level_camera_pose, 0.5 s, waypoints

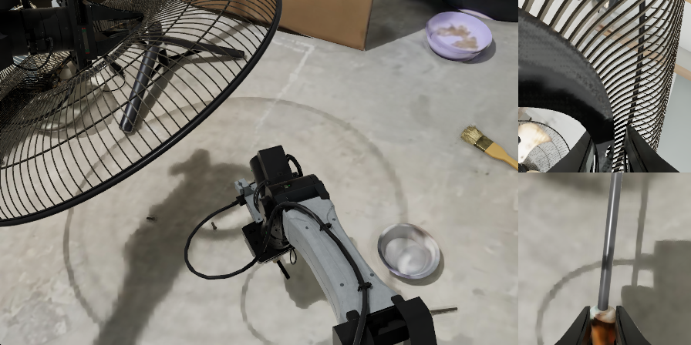R 17 783 390, -15 97 20, 87 3 49, 16. L -178 443 569, 87 23 43, 0 -88 48, 20. Camera 879, 0 82 57, 100 0 0
R504696348485597520587503549016 L456611392587523543500412548020

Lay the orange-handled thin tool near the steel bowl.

R539695369503597525599501486000 L456611392587523543500412548000
